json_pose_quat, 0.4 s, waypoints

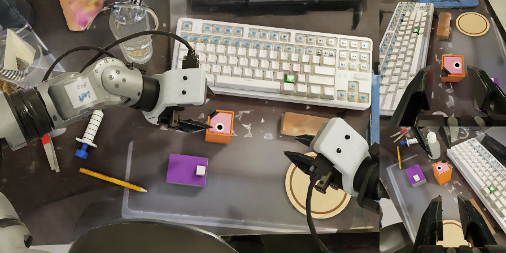R 226 -138 144, 35 69 -63, 89 -45 0, 21. L 275 -4 105, 6 -80 -60, -100 -7 -1, 47. Camera 100 0 729, 23 3 -97, 14 -99 0
{"right": {"position": [0.226, -0.138, 0.144], "rotation": [0.225, -0.771, -0.472, -0.363], "gripper": 0.021}, "left": {"position": [0.275, -0.004, 0.105], "rotation": [0.303, 0.652, -0.611, 0.331], "gripper": 0.047}}

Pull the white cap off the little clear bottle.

{"right": {"rotation": [0.226, -0.771, -0.472, -0.363], "gripper": 0.020}, "left": {"position": [0.296, 0.055, 0.110], "rotation": [0.293, 0.683, -0.531, 0.406], "gripper": 0.070}}
